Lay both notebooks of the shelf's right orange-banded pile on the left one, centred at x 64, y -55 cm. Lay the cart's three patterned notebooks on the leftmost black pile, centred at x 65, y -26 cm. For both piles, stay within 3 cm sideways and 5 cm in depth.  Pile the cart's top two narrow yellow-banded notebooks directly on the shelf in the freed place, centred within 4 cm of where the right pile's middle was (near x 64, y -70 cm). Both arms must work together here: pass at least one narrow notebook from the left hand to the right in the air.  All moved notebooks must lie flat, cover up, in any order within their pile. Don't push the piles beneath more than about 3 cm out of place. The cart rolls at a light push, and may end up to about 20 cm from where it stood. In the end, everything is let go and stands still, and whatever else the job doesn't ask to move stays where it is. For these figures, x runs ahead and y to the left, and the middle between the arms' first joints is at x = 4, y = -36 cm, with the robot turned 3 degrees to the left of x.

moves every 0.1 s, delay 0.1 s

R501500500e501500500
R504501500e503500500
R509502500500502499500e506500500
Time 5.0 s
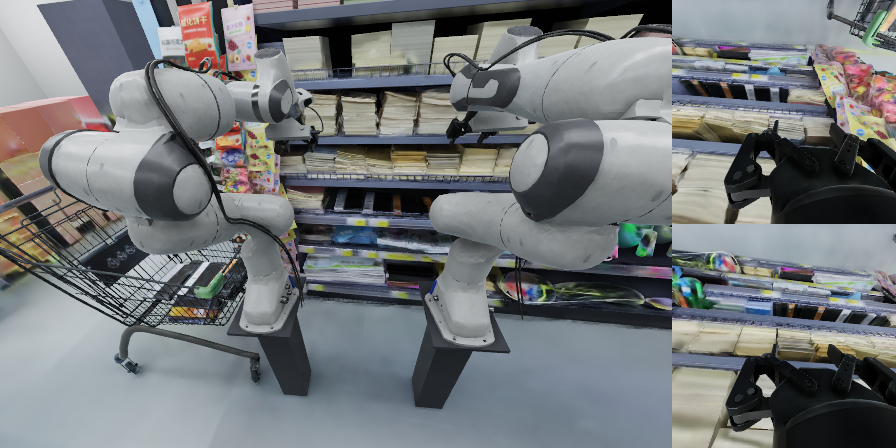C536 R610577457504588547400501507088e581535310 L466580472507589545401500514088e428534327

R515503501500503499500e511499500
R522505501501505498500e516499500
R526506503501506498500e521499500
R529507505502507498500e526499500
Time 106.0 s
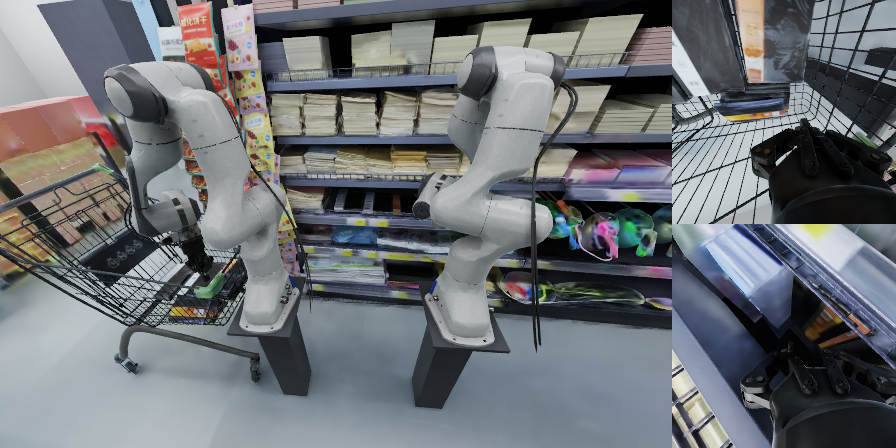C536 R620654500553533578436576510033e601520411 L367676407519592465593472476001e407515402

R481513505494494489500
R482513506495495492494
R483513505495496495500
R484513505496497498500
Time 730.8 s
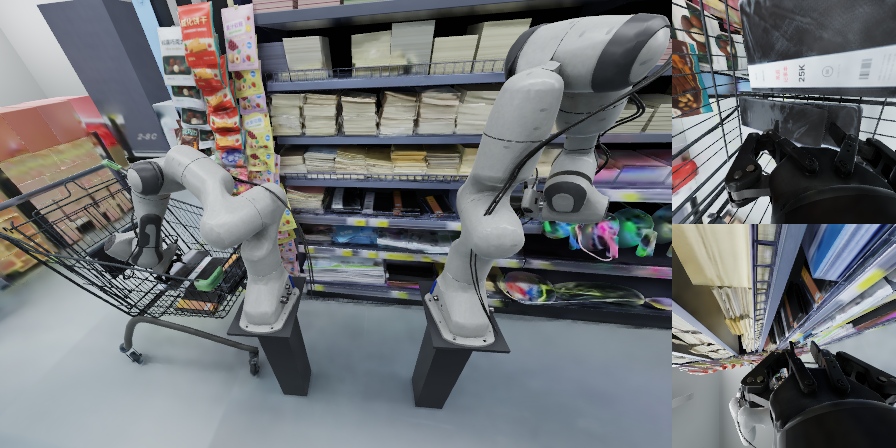C536 R627634449436535569523594474035e608510378 L297718461521590538479542412086e367575427

L497505509502501502500
L497505509502501502500
L497505509502501502500
L497505508
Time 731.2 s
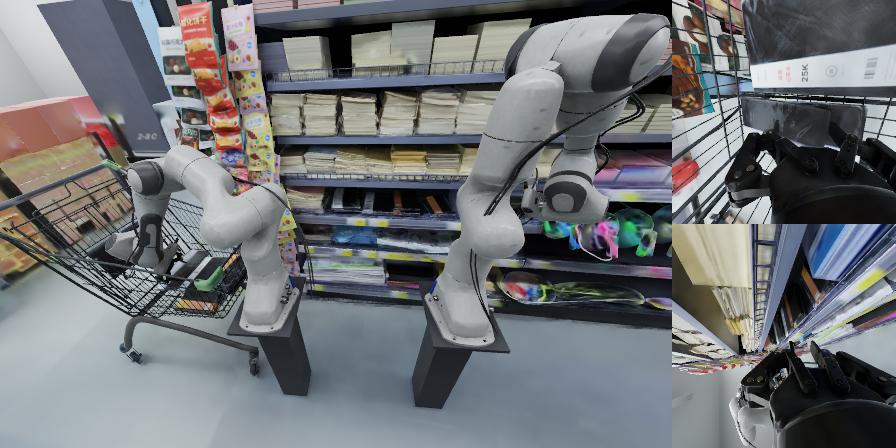C536 R627634449436535569523594474035e608510378 L298717462521590539478543412086e367575427

L498506508
L498506508
L498506508
L498506508
L498506508
L498505508
L498505508
L498505508
L498505508
L498505508
L498504508
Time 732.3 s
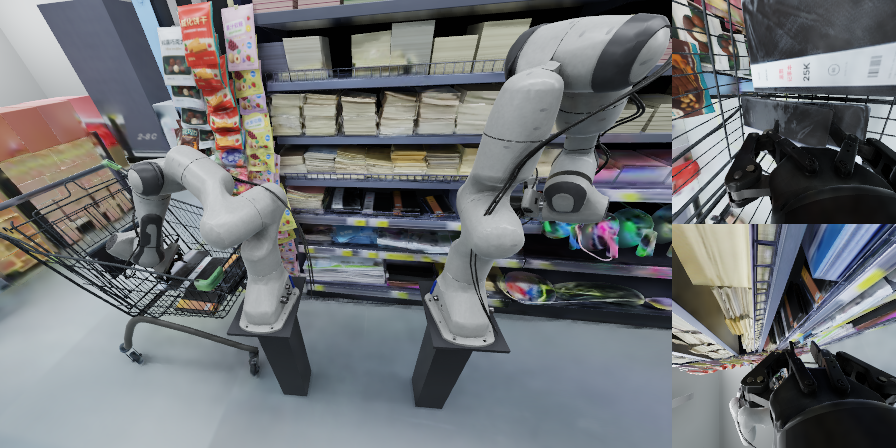C536 R627634449436535569523594474035e608510378 L297718463521590539478543412086e367575427

L499503508
L499503508
L499502507
L499502507
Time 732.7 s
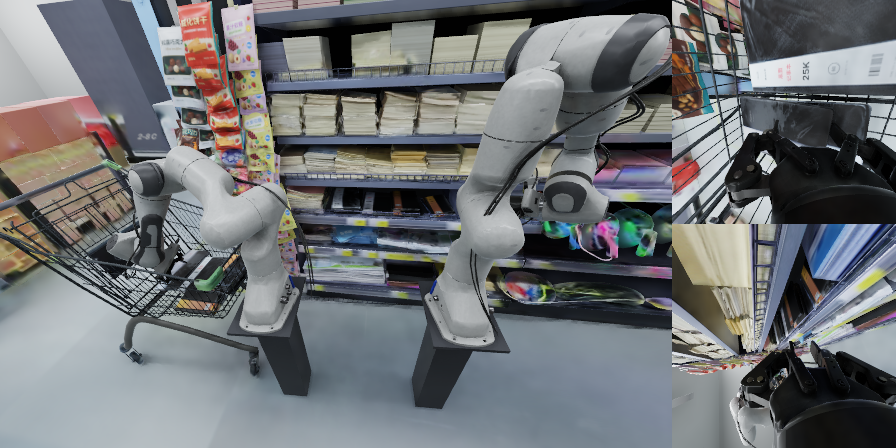C536 R627634449436535569523594474035e608510378 L297719463521590538478542412086e367576428

L500501507
L500501507
L500500507
L500500507
L500500507
L500500507
L500500507
L500500507
L500499507
L500498507
L499496507
L499495507
L499495507
L499495507
L499495507
L499495507
L499495507
L499495507
L499495507
L499495507
L499495507
L499495507
L499495507
L499495507
L499495507
L499494508
L499493508
L499493508
L499493508
L499493508
L499493508
L499493508
L499493508
L499493508
L499493508
L499493508
L499493508
L499493508
L499493508
L499493508
L499491509
L499490509
L499490509
L499490509
L499490509
L499490509
L499490509
L499490509
L499490509
L499490509
L499490509
L499490509
L499490509
L499490509
L499490509
L499489509
L499488509
L499488509
L499488509
L499488509
L499488509
L499488509
L499488509
L499488509
L499488509
L499488509
L499488509
L499488509
L499488509
L499488509
L499487509
L499485509
L499485509
L499485509
L499485509
L499485509
L499485509
L499485509
L499485509
L499485509
L499485509
L499485509
L499485509
L499485509
L499485509
L499484509
L499483509
L499483509
L499483509
L499483509
L499483509
L499483509
L499483509
L499483509
L499483509
L499483509
L499483509
L499483509
L499483509
L499483509
L499485509
L500487509
L500489508
L501492508502499501500
L502492508502498501500
L503492507502497501500
L504492506501496501500
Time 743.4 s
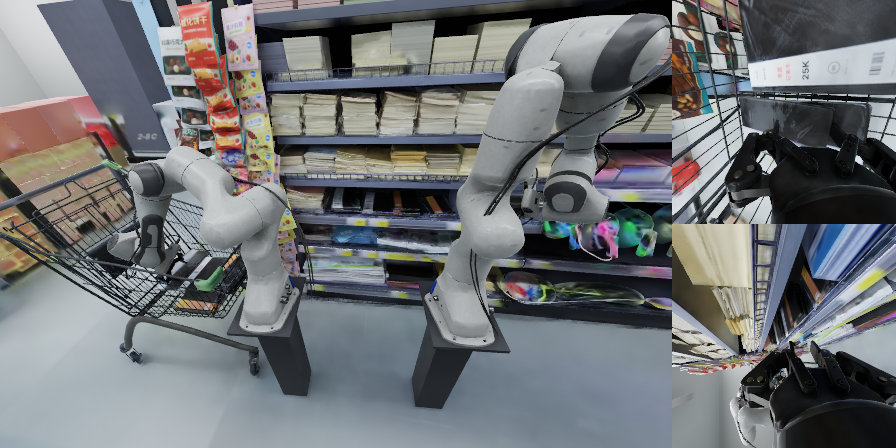C536 R627634449436535569523594474035e608510378 L297719463520590539478542412086e367576428

L506491505501496500500
L508491504501496500500
L509491503501495500500
L511490503501495500500
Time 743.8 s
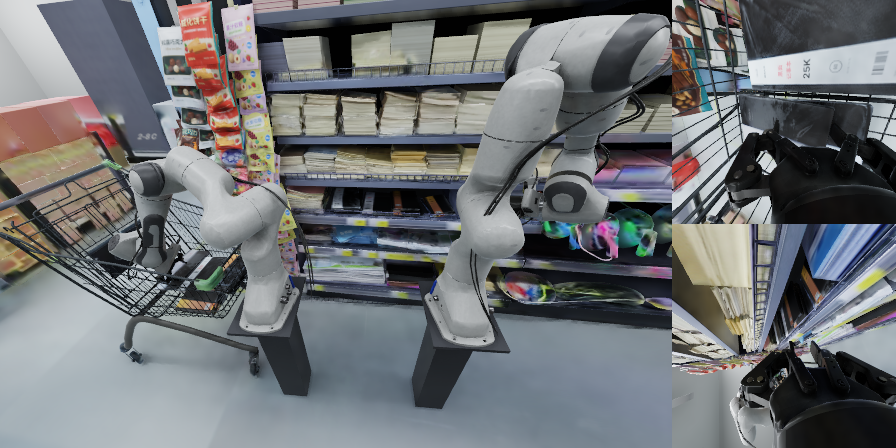C536 R627634449436535569523594474035e608510378 L297719463518590539479542412086e368576428

L512490502501495499500
L513490502501496499500
L513490502501497498500
L514490502
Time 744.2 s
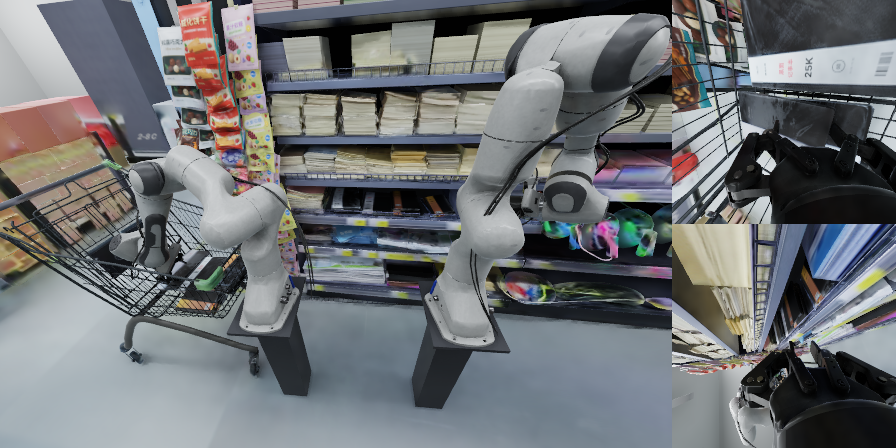C536 R627634449436535569523594474035e608510378 L296719463516590540481542411086e368575428

L514490502
L514490502
L513490502
L511491503
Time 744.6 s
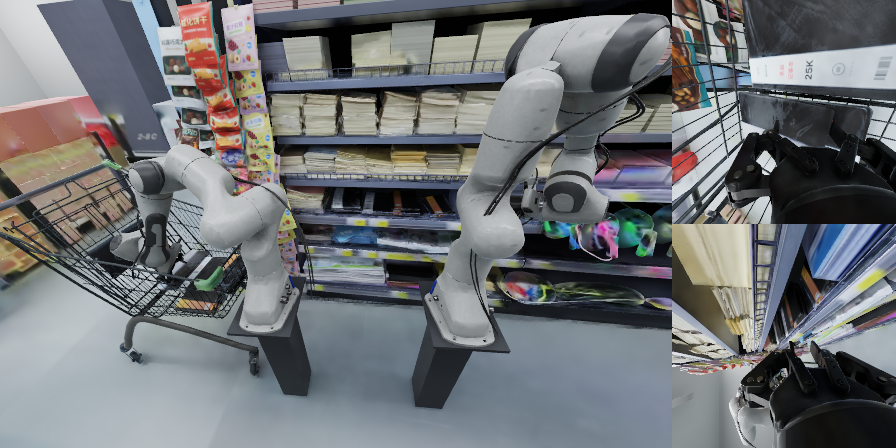C536 R627634449436535569523594474035e608510378 L297719463516590540482542411086e368574428

L509493503
L508494503
L507494504
L507494504
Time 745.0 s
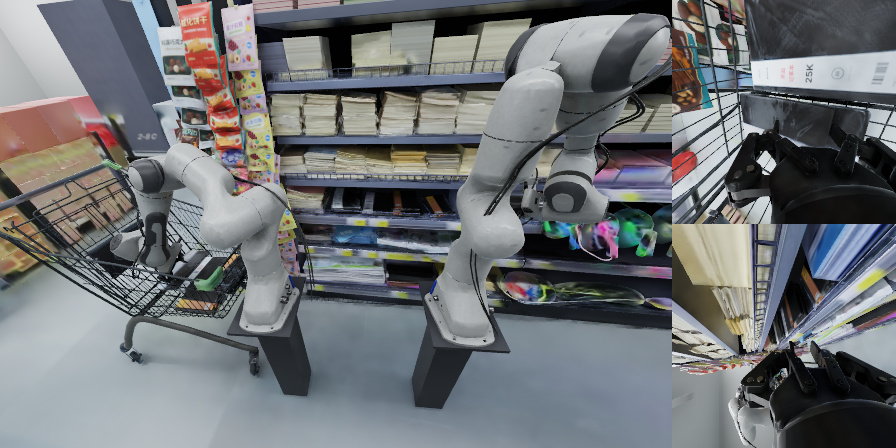C536 R627634449436535569523594474035e608510378 L298718462516590540483542411086e369573428

L507494504
L507494504
L507494504
L506495504
L506495504
L506495504
L506495504
L506495504
L507494504
L509493504
L510493504
L510492504501499499500
L511491504
L511491504501498499500
L511491503
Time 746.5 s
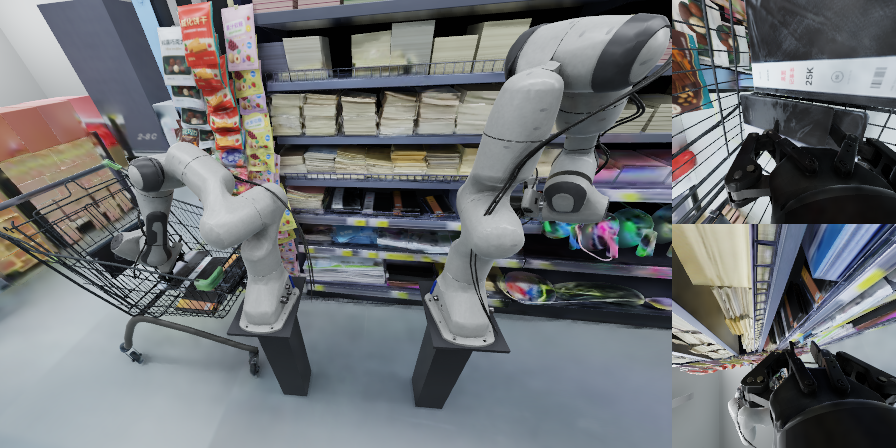C536 R627634449436535569523594474035e608510378 L299718462515591539484542411086e369572428

L511491503
L509490503
L508489503
L507488503
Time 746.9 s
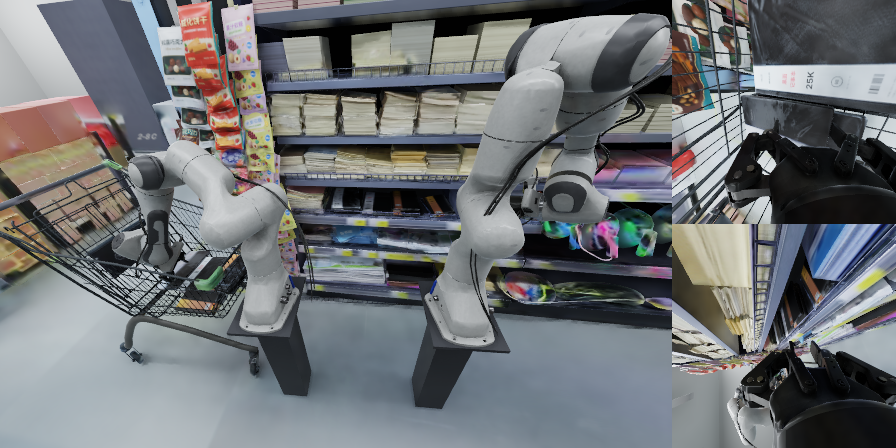C536 R627634449436535569523594474035e608510378 L300717462515591539485542410086e369570429

L507487503
L506489503
L506491503
L507493503
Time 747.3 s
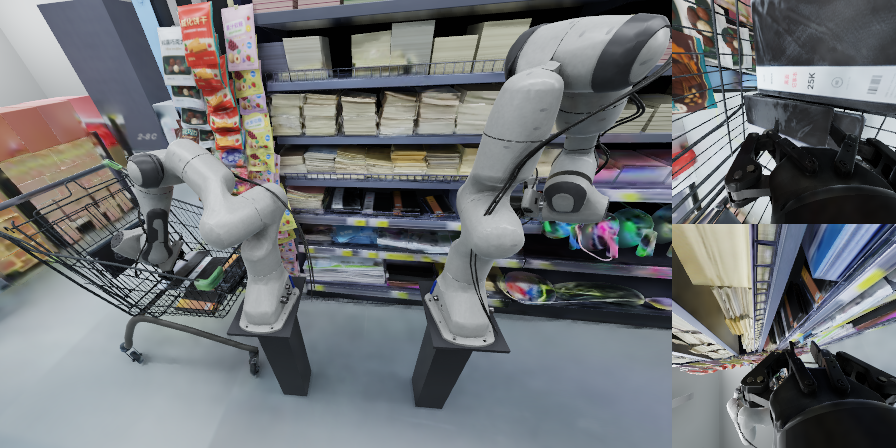C536 R627634449436535569523594474035e608510378 L300715462515591540485542410086e370569428

L507494503
L507495503
L506495503
L506495503
L506495503
L506495503
L506495503
L506495503
L506495503
L506495503
L505493504
L505491504
L504489505
L503487505
L503486505
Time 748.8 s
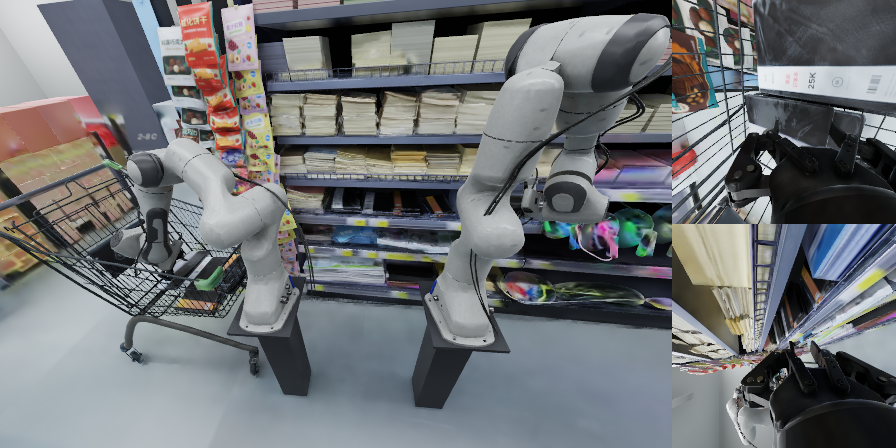C536 R627634449436535569523594474035e608510378 L300714463514590540485542411086e370568428

L504485505
L504484504
L504484503
L505484503
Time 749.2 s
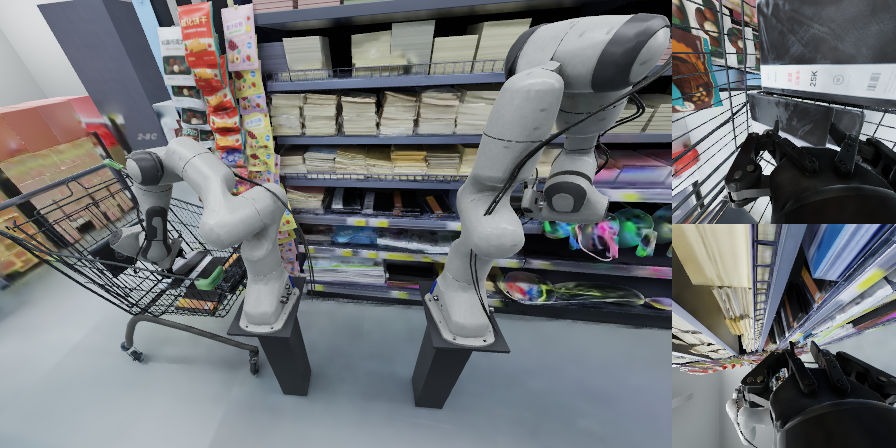C536 R627634449436535569523594474035e608510378 L299711464514590541484543411086e371566428

L505484502
L506484502
L506485501500499497500
L507485501499499497500
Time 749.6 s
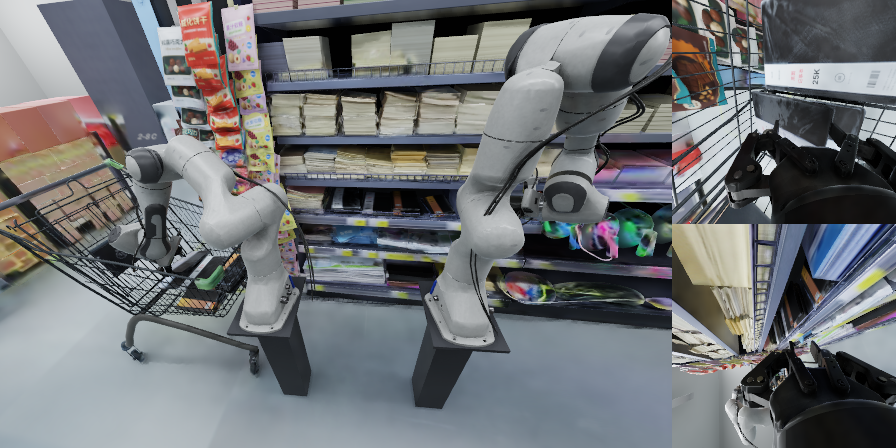C536 R627634449436535569523594474035e608510378 L299709465513590541484543411086e371564428

L507485501499499496500
L508485501499499496500
L508486501499499496500
L508486502499500496500
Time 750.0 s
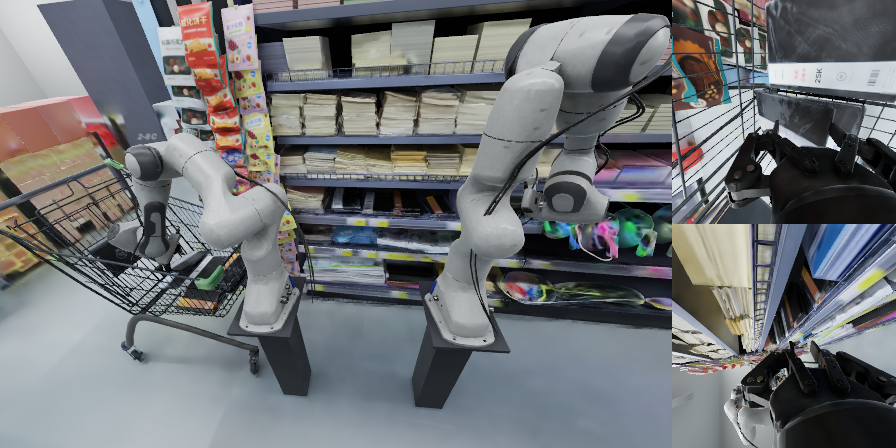C536 R627634449436535569523594474035e608510378 L298706466512590542484543411086e372562428

L508486502499500496500
L509486502499499495500
L509485502499499495500
L510486502499499495500
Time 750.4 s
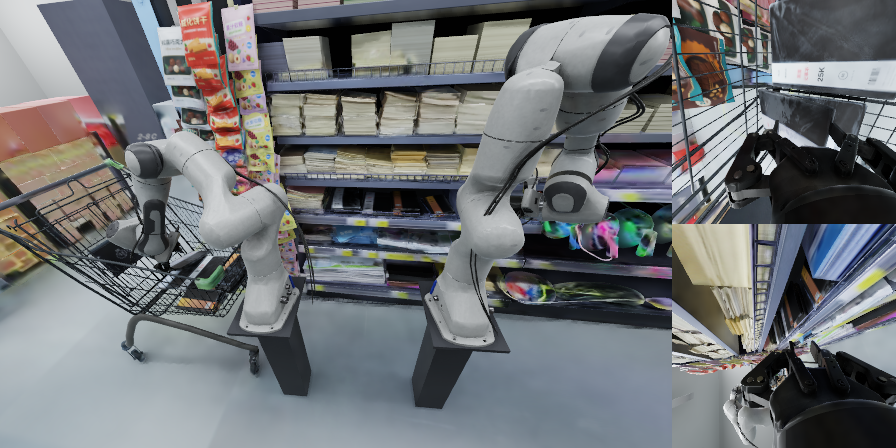C536 R627634449436535569523594474035e608510378 L298704466512590542484543411086e373561428

L510486502499500495500
L510489501498500495500
L511491500498500495500
L511494498498500494500
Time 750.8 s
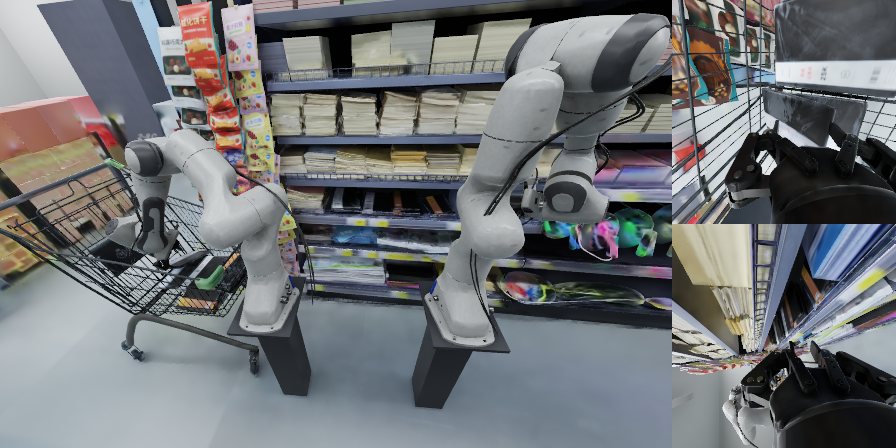C536 R627634449436535569523594474035e608510378 L297701467511590542483543411086e373560428

L511495498499500494500
L511496498499500494500
L511496498499500494500
L510496498499500495500
L510496498499499495500
L510496498499500495500
L510496498499499495500
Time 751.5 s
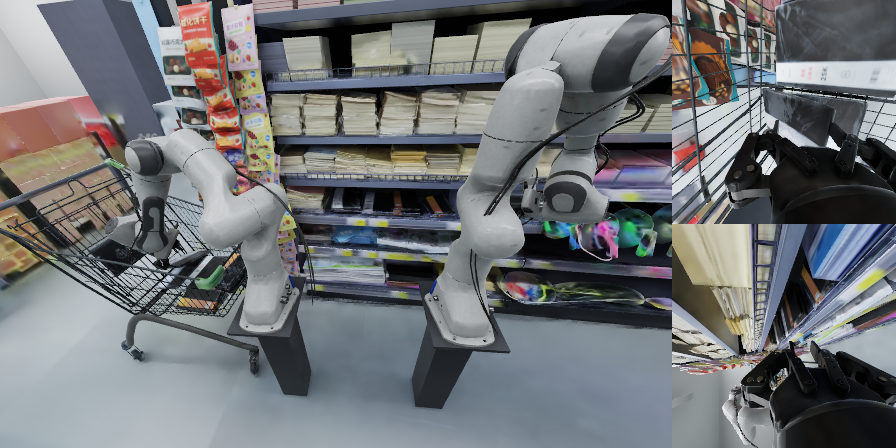C536 R627634449436535569523594474035e608510378 L298701467512590542484543411086e373559429

L509496498499500495500
L508496498499500496500
L508497498499500496500
L507497498499500496500
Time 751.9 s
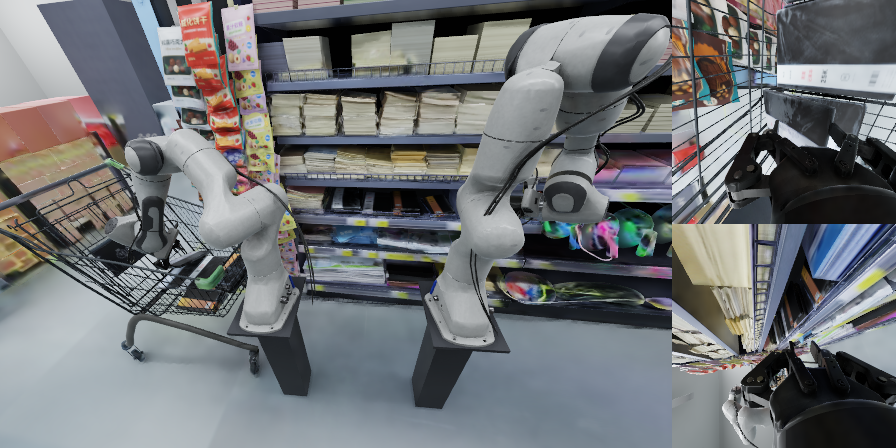C536 R627634449436535569523594474035e608510378 L298701467513590542484543411086e374559429

L507497498499500496500
L506497498499500497500
L506497498499500497500
L506497498499500497500
L506497498499500497500
L506497498499500497500
L506497498499500497500
L506497498499500497500
L506497498499500497500
L506497498499500497500
L508497499499498497500
L510497499499497497500
L512497498499496497500
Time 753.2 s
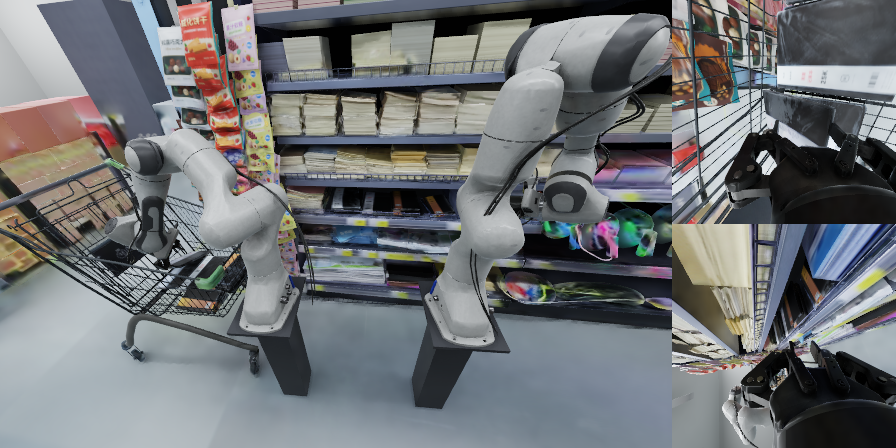C536 R627634449436535569523594474035e608510378 L299701467514590541485543411086e374559429

L512496498499495498500
L511496498499494498500
L509496498499493499500
L508496498499493499500
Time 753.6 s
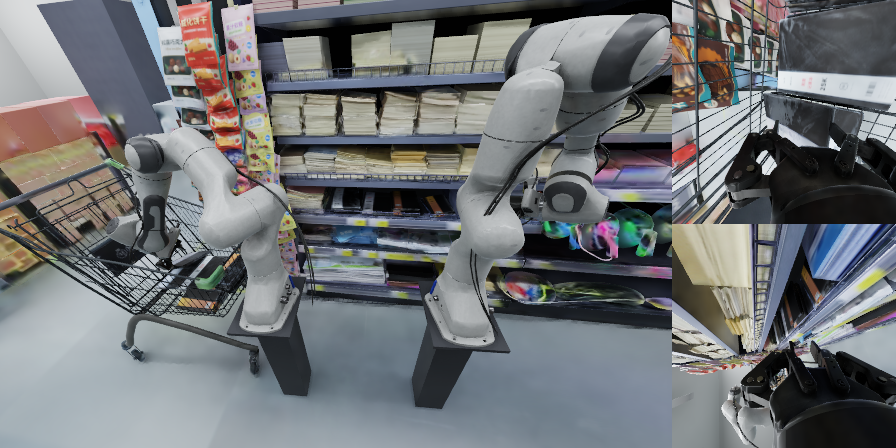C536 R627634449436535569523594474035e608510378 L302700467514590541489543410086e375557429

L508497498499493500500
L508497497499493500500
L508497497499493500500
L507497497499493500500
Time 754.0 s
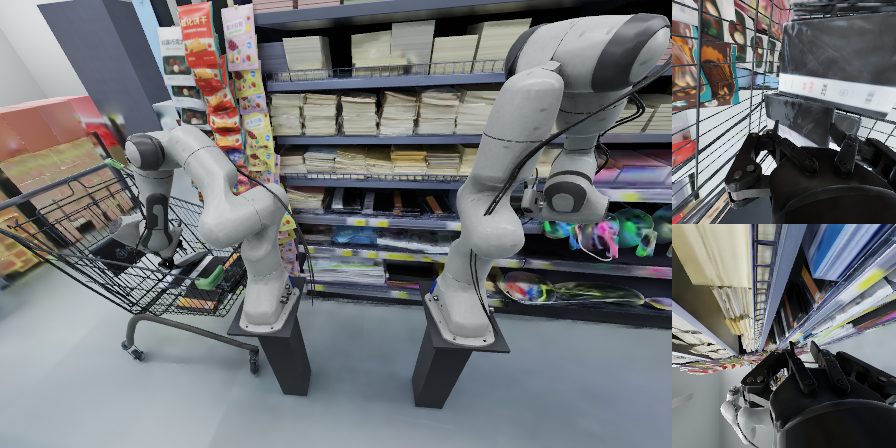C536 R627634449436535569523594474035e608510378 L305700466512590542493543410086e376555429

L506496496499493500500
L504496497499494501500
L502497497499496501500
L500497497499497501500
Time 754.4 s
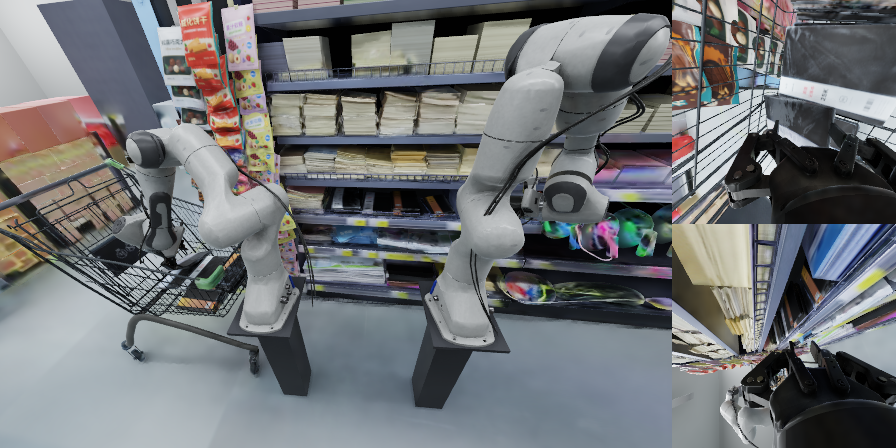C536 R627634449436535569523594474035e608510378 L306700466511590542496542409086e377554430

L498497497499497501500
L497498496499497501500
L497498496499497501500
L497498496
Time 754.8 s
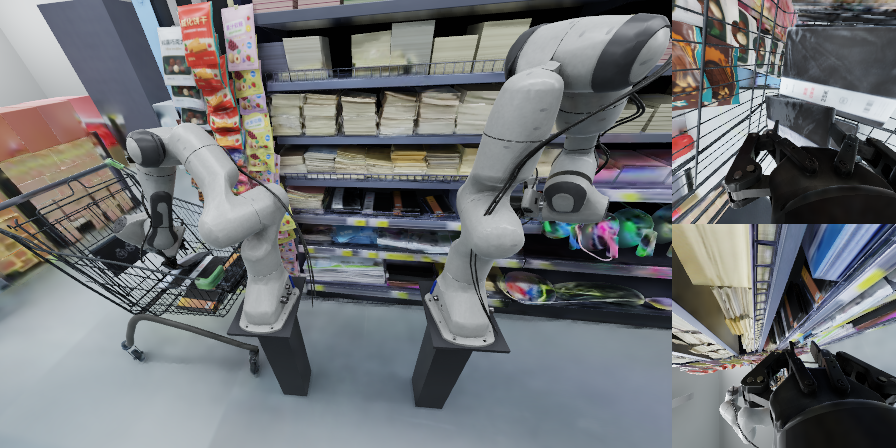C536 R627634449436535569523594474035e608510378 L307700466511590541497542409086e377553430

L498498496
L498499496
L498500493
L497502492
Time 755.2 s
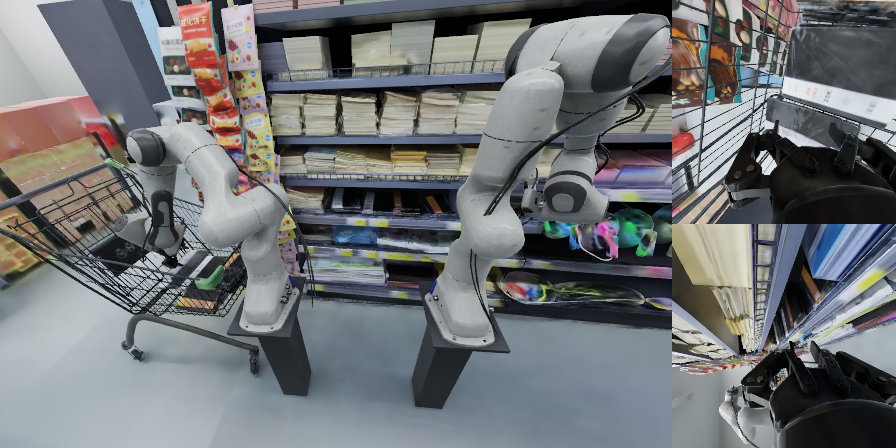C536 R627634449436535569523594474035e608510378 L307699467510590542498542409086e378553430

L498502492
L498502494
L497501495
L497501497
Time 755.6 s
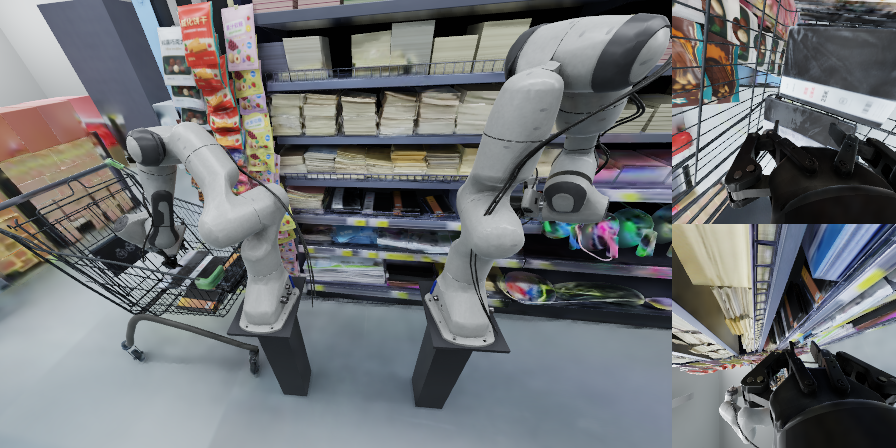C536 R627634449436535569523594474035e608510378 L306699465509591541498541409086e378553430

L498501498
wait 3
L493510497501504499500
L486519493501507499500
L482527491501509499500
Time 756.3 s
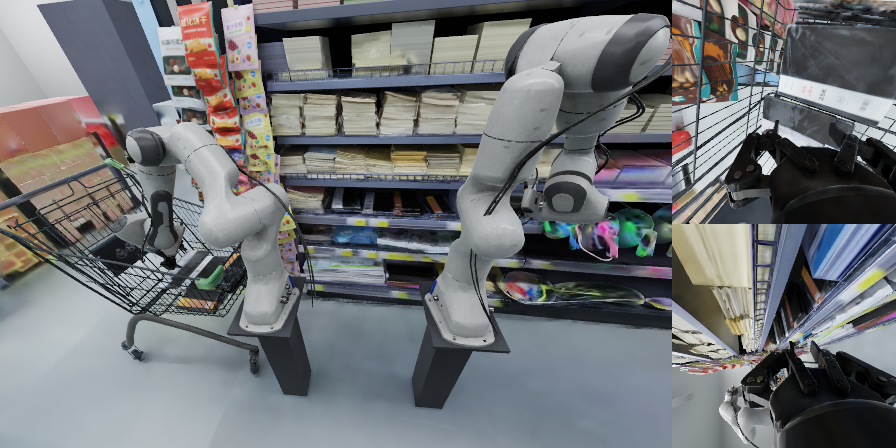C536 R627634449436535569523594474035e608510378 L305700464510591541497541409086e376555429

L481533491502510499500
L483535493502510499500
L486534496501510499500
L489531500501508499500
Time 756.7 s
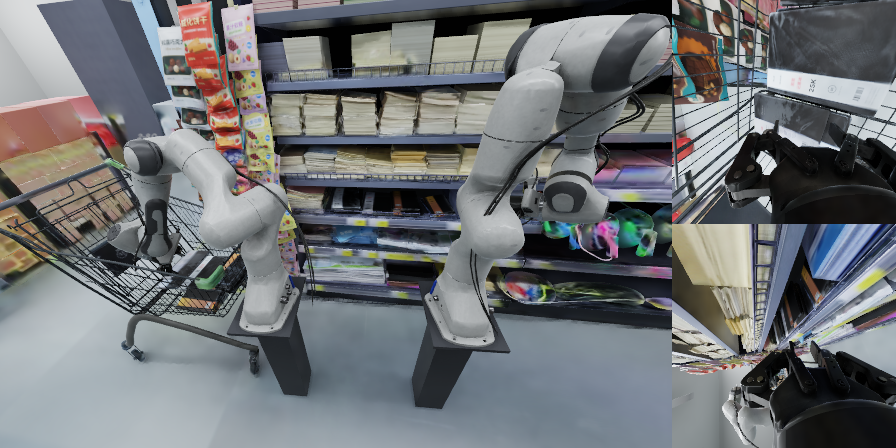C536 R627634449436535569523594474035e608510378 L301707460512591541492542410086e372561428

L491529503501507499500
L494525505501506499500
L496522505501505499500
L497518506502504499500
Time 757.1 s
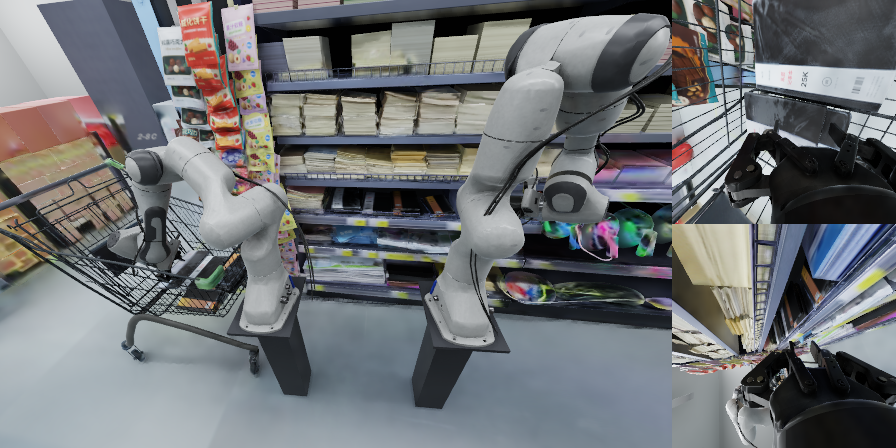C536 R627634449436535569523594474035e608510378 L299714460514591540489541410086e370567428

L498516506502503499500
L499513506502503499500
L500512507502503500500
L501509508502503500500
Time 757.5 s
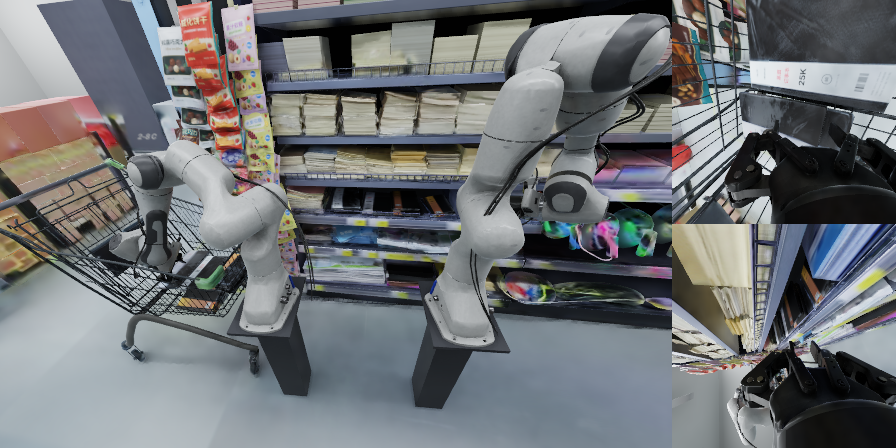C536 R627634449436535569523594474035e608510378 L299717460514591540488541410086e369570428

L501508510502503500500
L500506511
L500506511
L501506510
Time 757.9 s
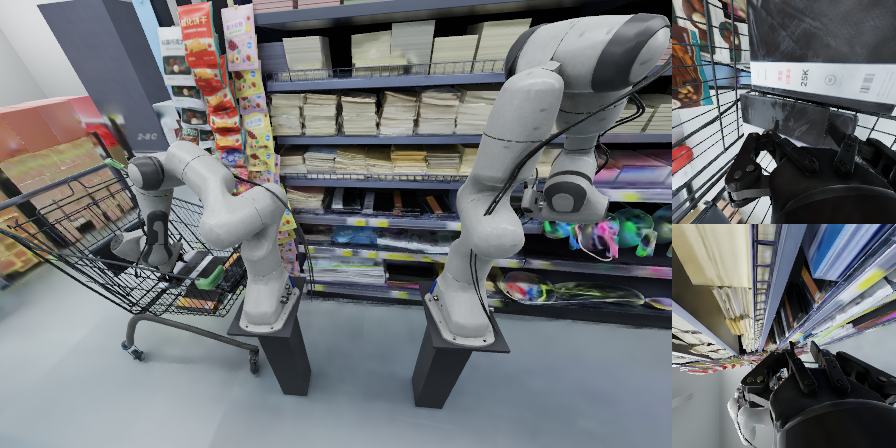C536 R627634449436535569523594474035e608510378 L299717462515590540487542410086e369571428

L502506509
L502506508
L502506508
L502506508
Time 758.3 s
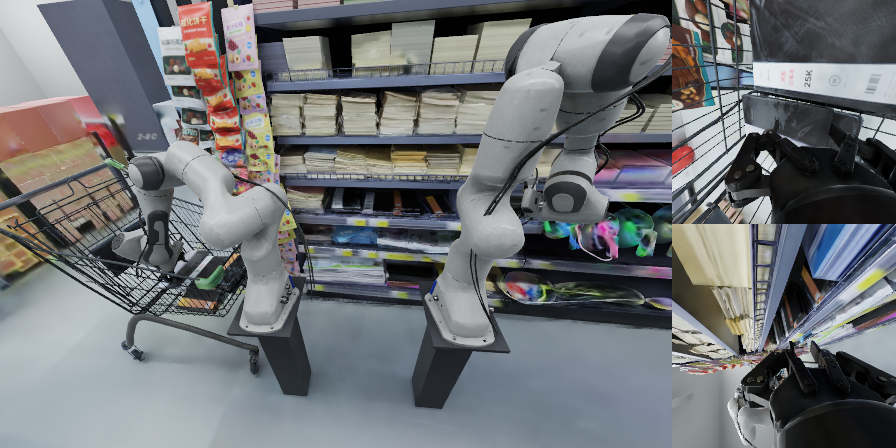C536 R627634449436535569523594474035e608510378 L300717463515590541487542410086e369571429

L503506509
L504506509
L505506510
L504506510
L504506509
L503506509
L503506508
L503506508
L503506508
L503505507
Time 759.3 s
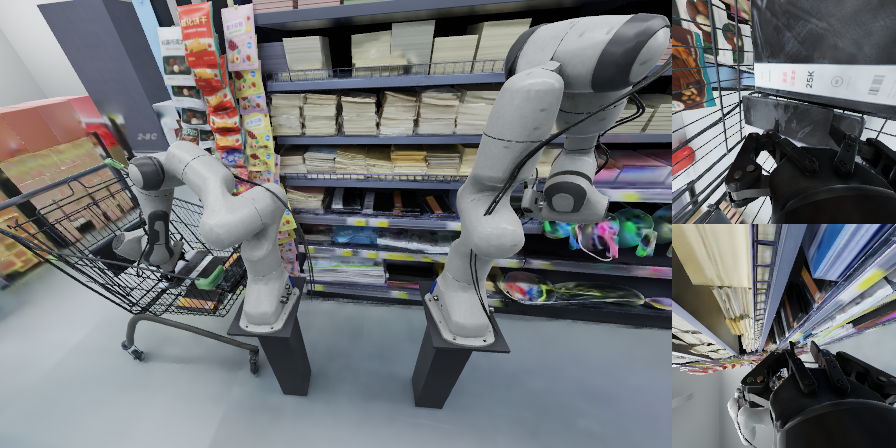C536 R627634449436535569523594474035e608510378 L300717464515590541487543410086e369571429

L502505506
L502504506
L501503506
L501503506
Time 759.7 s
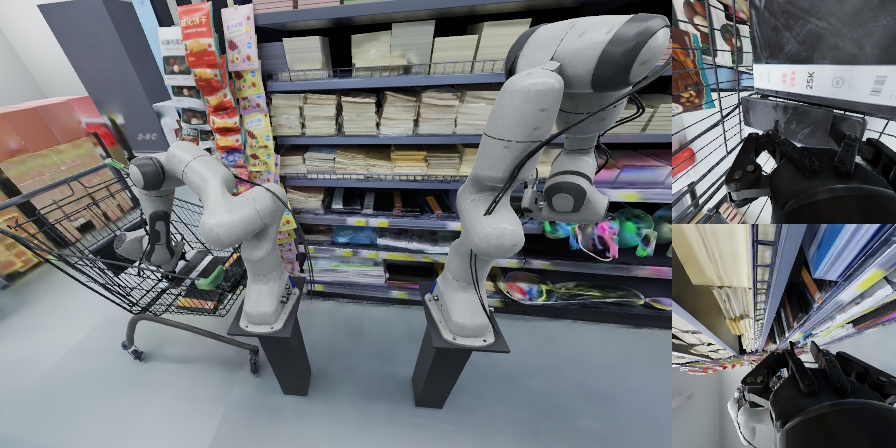C536 R627634449436535569523594474035e608510378 L301718464515590540486542410086e369571429

L501502506
L501501506
L501501506
L501501506
L501501506
L501501506
L501501506
L501501506
L501501506
L501499506
L501498506
L501497506
L501495506
L501493506
L501491507
L501488507501499499500
L501486507
L501484507
L501481507
L501479508
L501476508
L501475508
L502473508
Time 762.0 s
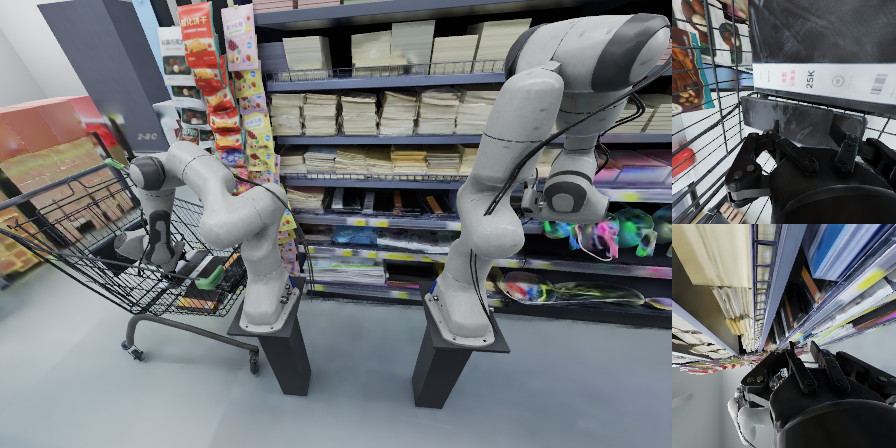C536 R627634449436535569523594474035e608510378 L300717464514591540485542410086e370571429

L504473508
L505472508
L507472507501498498500
L507472507501498497500
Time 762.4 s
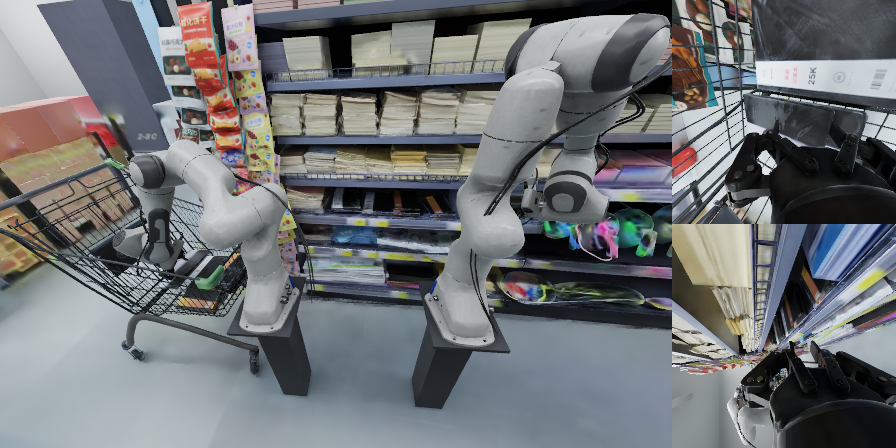C536 R627634449436535569523594474035e608510378 L299715465513591540485542410086e370569429

L508473507501497497500
L508473507500497497500
L509476507500497497500
L509478506500498496500
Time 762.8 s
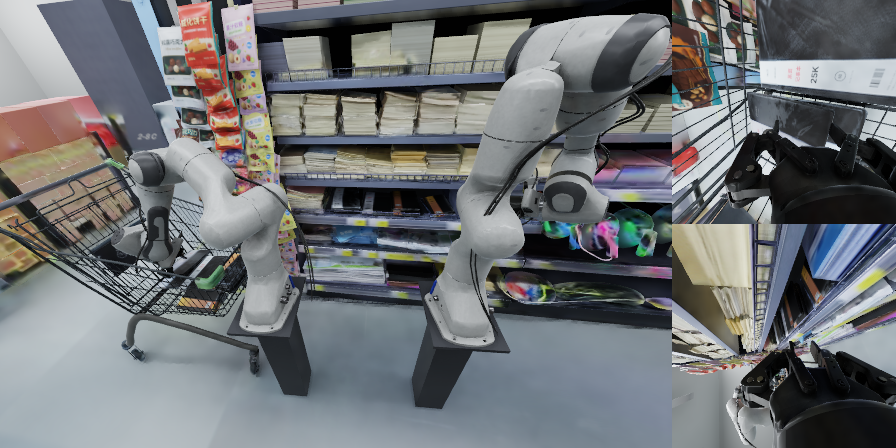C536 R627634449436535569523594474035e608510378 L298712465513591540485542410086e371568429

L510480506501498496500
L510481506501498496500
L510482505501498496500
L510482505501498496500
L510482505501498496500
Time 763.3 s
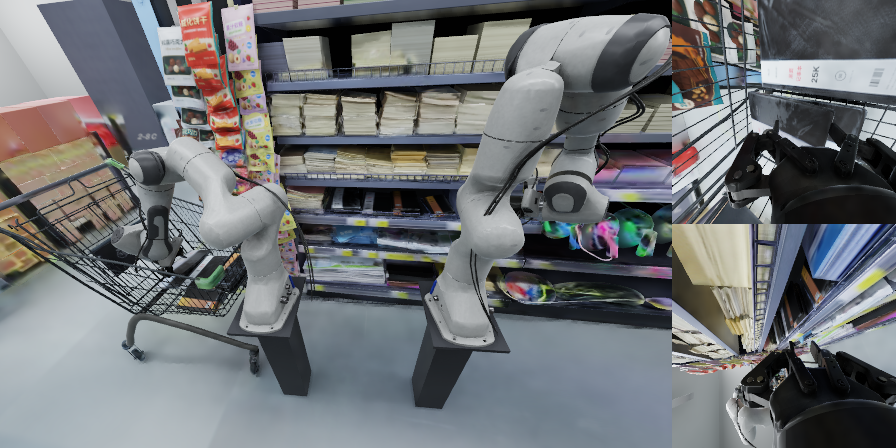C536 R627634449436535569523594474035e608510378 L298712465512591540485542410086e371567430

L510483505501498496500
L509486505501499497500
L509491504501499497500
L507495503
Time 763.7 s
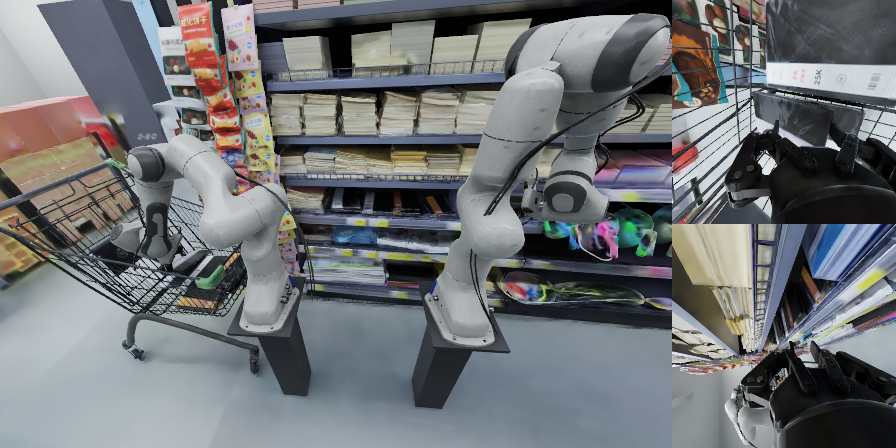C536 R627634449436535569523594474035e608510378 L299708466513591541487542410086e372564429

L506498502
L504499501
L503499501
hold
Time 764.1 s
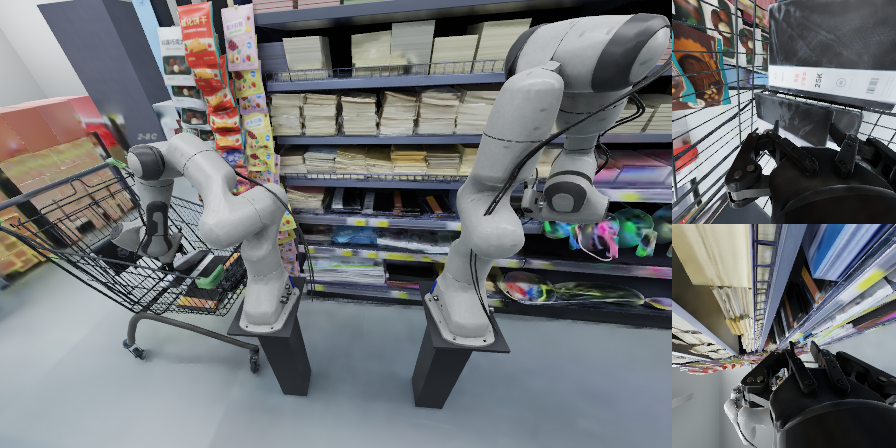C536 R627634449436535569523594474035e608510378 L301708467514590541488542410086e372563430

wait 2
L500498502
L500498503
L500497504
L500496505
L501495505
L502493505
L503493504500499499500
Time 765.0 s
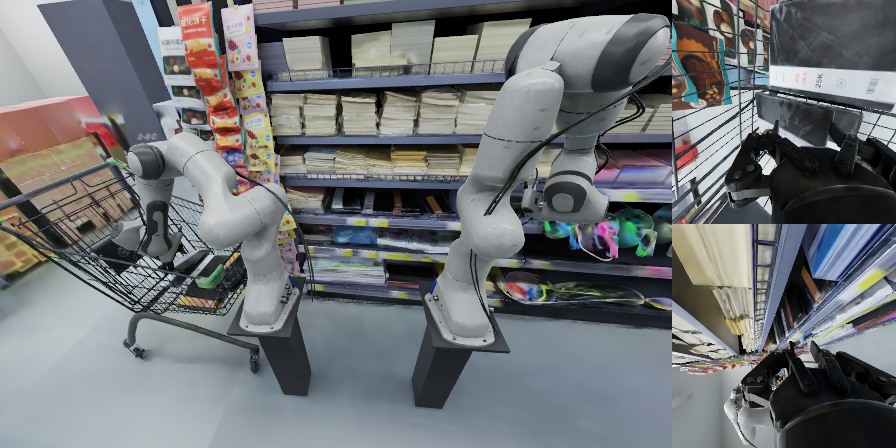C536 R627634449436535569523594474035e608510378 L301707467514590541488542410086e373563430

L504492503
L504492502500498499500
L504493501500497500500
L503493501500497500500
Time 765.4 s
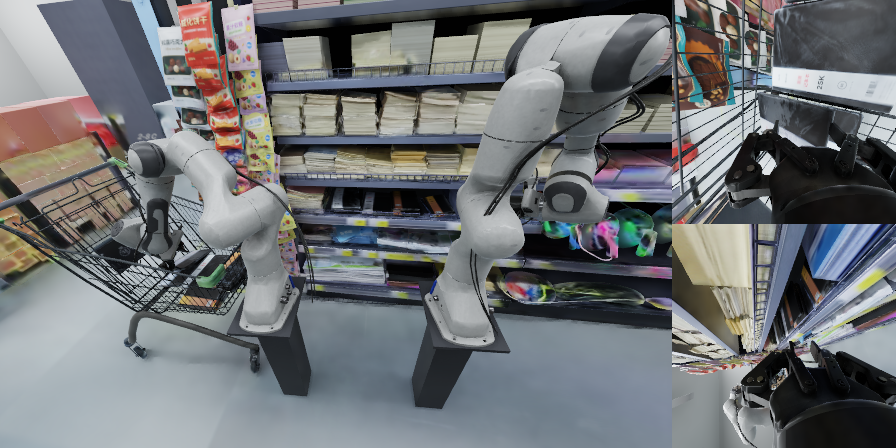C536 R627634449436535569523594474035e608510378 L302705468514590541489543410086e374560430

L502494500499496500500
L501494500499496501500
L500495500499496501500
L500495500500495502500
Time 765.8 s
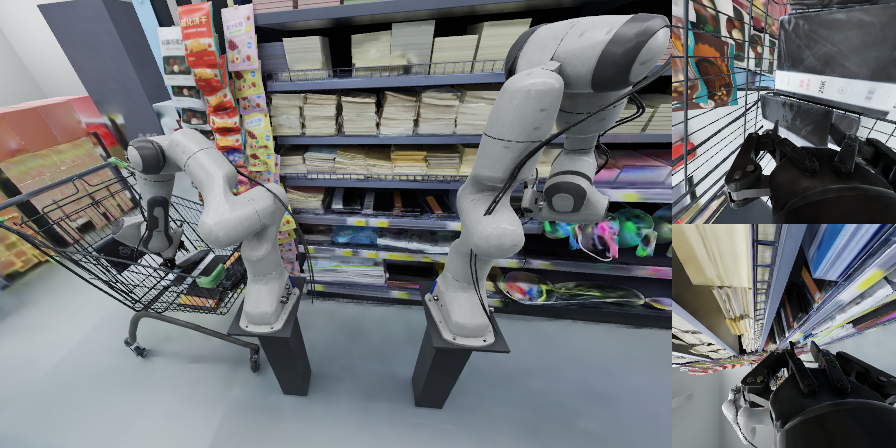C536 R627634449436535569523594474035e608510378 L304703469515590541492542410086e375559430

L499496500500495502500
L499496500500495502500
L498496501499495502500
L498497501499495503500
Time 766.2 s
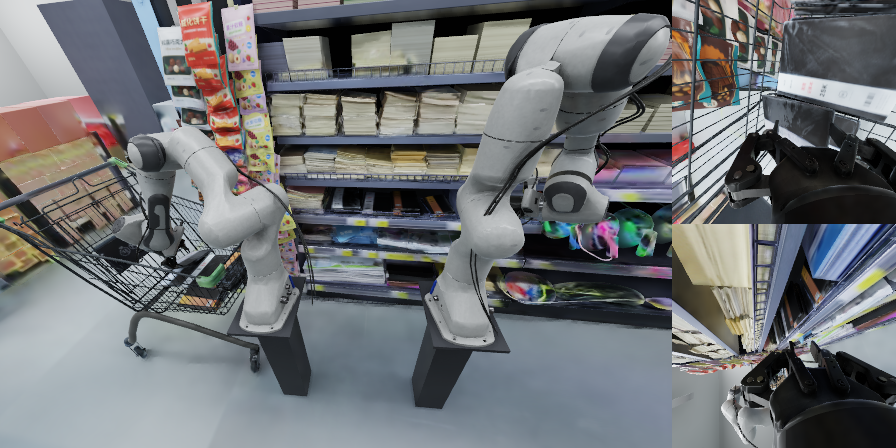C536 R627634449436535569523594474035e608510378 L305701469514590541494542410086e376557430

L498497501499494503500
L498497501500494503500
L498497501500494503500
L497498501500495503500
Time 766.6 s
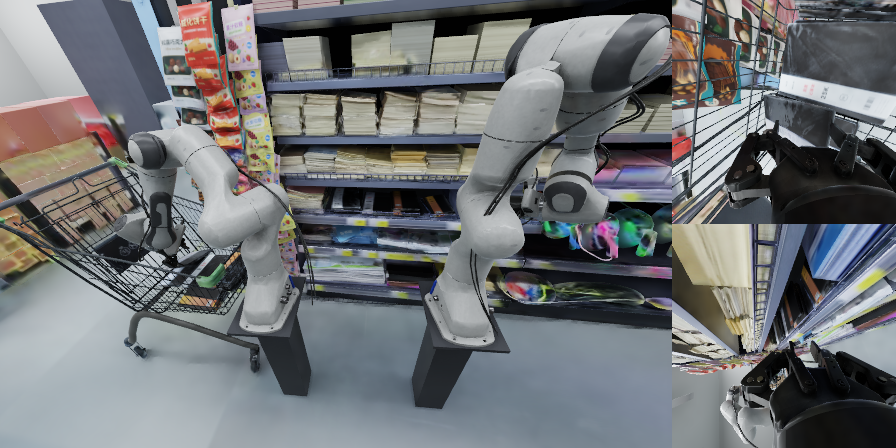C536 R627634449436535569523594474035e608510378 L306700469513590541497542409086e377555431

L496499500500496502500
L494500500500497502500
L494501500500498502500
L493501500500498503500
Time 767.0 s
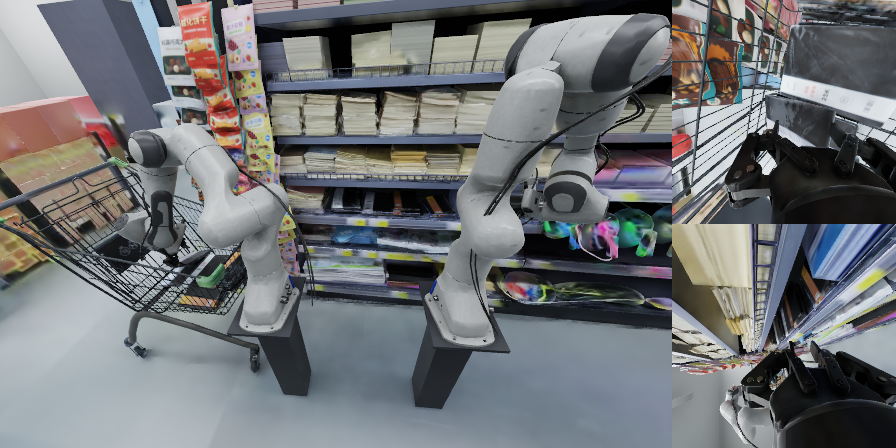C536 R627634449436535569523594474035e608510378 L307700469512590541498542409086e378554431

L493501500500498503500
L494501500500498503500
L495501500
L495501500
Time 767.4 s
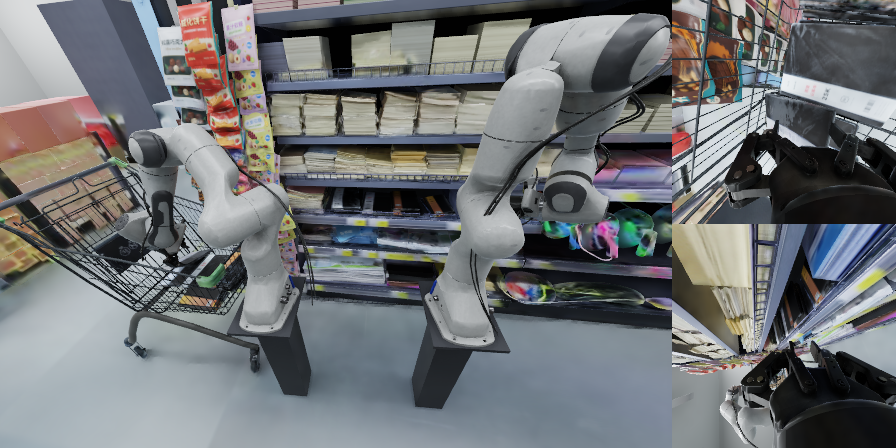C536 R627634449436535569523594474035e608510378 L306700469511590541499542409086e378554431

L496501499
L497501499
L498501499
L498501499
